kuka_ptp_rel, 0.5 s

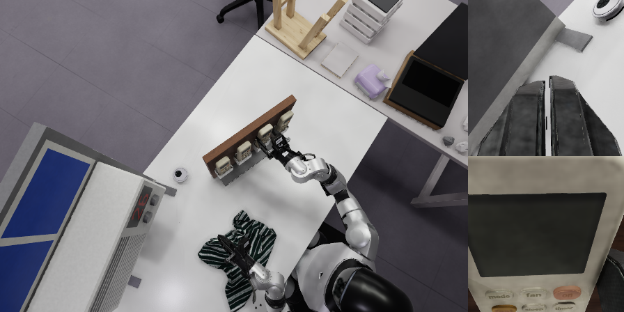R joints -45 -46 -3 -7 84 62 -67, 406 -271 261, 87 -36 -33, -38 -92 1, 46. L joints -15 12 -30 -39 48 62 -29, 354 81 174, 96 -17 -23, -28 -68 -68, 0. Camera 352 8 1089, 12 -19 -97, -85 -53 0

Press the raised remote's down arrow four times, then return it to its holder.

R: PTP_REL {A1 3.43, A2 0.75, A3 0.66, A4 -1.54, A5 -2.81, A6 -2.45, A7 2.17}
R: GRIP(1.0)
L: PTP_REL {A1 0.05, A2 -0.05, A3 -0.10, A4 0.07, A5 0.07, A6 -0.01, A7 0.18}
